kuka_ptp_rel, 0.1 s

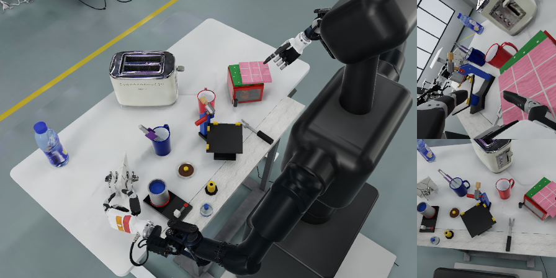R joints 38 -68 31 84 14 0 -40, 415 -336 186, 45 85 -26, 41 -45 -79, 42, tips -16 101 204, -18 164 211, -23 117 143, -43 121 142, -62 127 142. L joints -6 18 -80 -54 58 10 -23, 470 410 115, 76 -65 1, 65 76 0, 28, tips 1 121 183, 6 175 185, 14 135 130, 34 139 128, 53 146 128. Camera -84 644 1135, 37 -46 -81, -78 -63 0

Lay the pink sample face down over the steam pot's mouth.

R: PTP_REL {A1 0.57, A2 -1.03, A3 -2.69, A4 0.51, A5 4.26, A6 -0.91, A7 1.53}
R: GRIP(39.0)
L: GRIP(33.6)
